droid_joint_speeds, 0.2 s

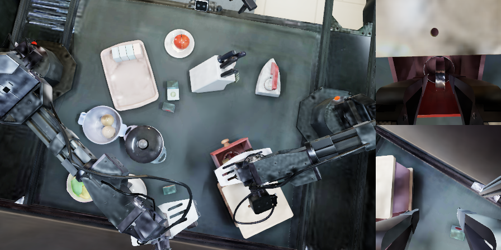R joints -35 33 -39 0 64 25, 346 52 193, 28 42 -86, 55 -81 -21, 49. L joints 34 3 25 -1 61 -90, 179 181 82, -1 -1 -100, 54 -84 0, 29. Camera 165 37 785, -9 -2 -100, -17 99 0

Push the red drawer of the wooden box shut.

[0.00, 0.00, 0.00, 0.00, 0.00, 0.00, 0.18, -0.05, -0.13, -0.18, 0.04, 0.32, -0.06, 0.50]
